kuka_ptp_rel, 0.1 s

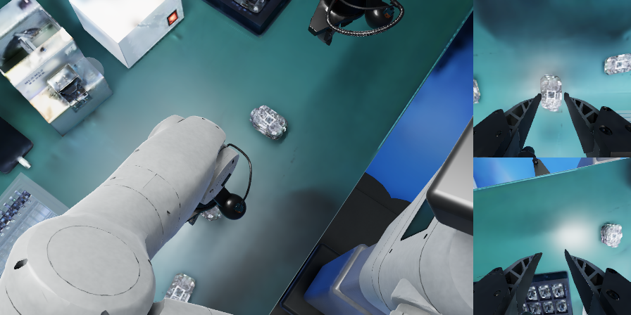R joints -125 31 99 -124 -19 -28 46, 292 -283 109, 0 0 -100, 18 98 0, 48. L joints 157 73 -125 -112 0 -6 -37, 312 80 45, 0 0 -100, 0 100 0, 47. Camera 161 199 947, 16 -23 -96, -82 -58 0

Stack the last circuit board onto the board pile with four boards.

R: GRIP(47.5)
L: PTP_REL {A1 -0.94, A2 -0.36, A3 0.11, A4 -0.67, A5 0.08, A6 -0.61, A7 -0.07}
L: GRIP(47.7)
